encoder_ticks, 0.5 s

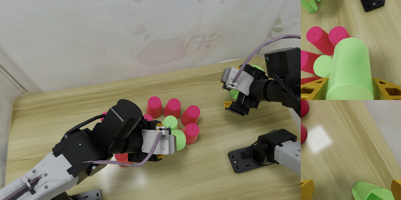R joints 3 44 34 -48 -14 -52, 205 -258 119, 50 27 -82, 78 -56 29, 86. L joints -59 67 42 -23 24 40, 104 4 141, -3 -73 -68, -95 23 -20, 45. Camera -5 61 713, 37 -10 -92, -25 -97 0
2087,2544,2434,1501,1893,1459,86,1373,2813,2522,1792,2323,2503,45

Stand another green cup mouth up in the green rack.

2197,2245,2215,1759,1680,2074,88,1635,2771,2345,2368,2689,2310,34
